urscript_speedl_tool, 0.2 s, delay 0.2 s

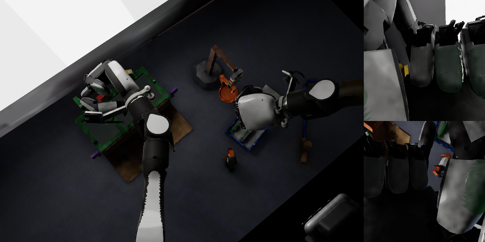R 203 1136 301, 9 99 7, 98 -10 14, 23, tips 29 97 69, 32 48 74, 19 75 5, 35 73 -7, 50 72 -24. L -241 1063 304, -66 75 -7, -16 -6 98, 0, tips 39 -91 63, 36 -65 64, 19 -76 8, 34 -74 -5, 46 -74 -24. Camera 1218, 0 97 22, 100 0 0

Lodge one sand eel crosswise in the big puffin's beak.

speedl(in_tool([-0.041, -0.029, 0.010, 0.05, -0.10, 0.66]), a=5) # right
rq_move(201) # right
set_thumb([0.000, 0.000, 0.000]) # right
set_index([0.000, 0.000, 0.000]) # right
set_middle([0.000, 0.000, 0.000]) # right
set_ring([0.000, 0.000, 0.000]) # right
set_little([0.000, 0.000, 0.000]) # right
speedl(in_tool([0.000, 0.000, 0.000, 0.00, 0.00, 0.00]), a=5) # left
rq_move(255) # left
set_thumb([0.000, 0.000, 0.000]) # left
set_index([0.000, 0.000, 0.000]) # left
set_middle([0.000, 0.000, 0.000]) # left
set_ring([0.000, 0.000, 0.000]) # left
set_little([0.000, 0.000, 0.000]) # left
